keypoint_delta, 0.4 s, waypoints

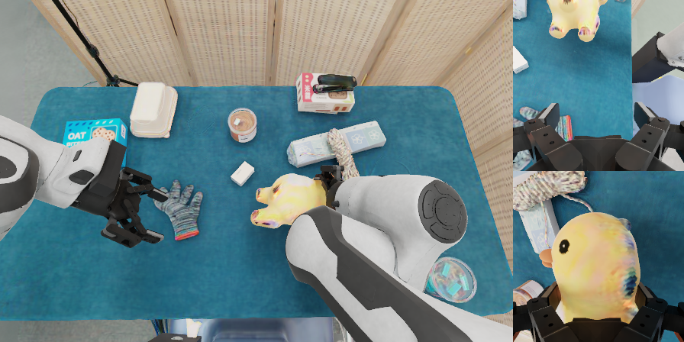R 148 602 168, -19 93 31, 4 32 -95, 80. L -187 531 108, 63 75 -20, 12 -34 -93, 85. Camera 759, 0 93 36, 100 0 0

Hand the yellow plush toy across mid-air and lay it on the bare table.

R416493486496516455498488529 L500500500
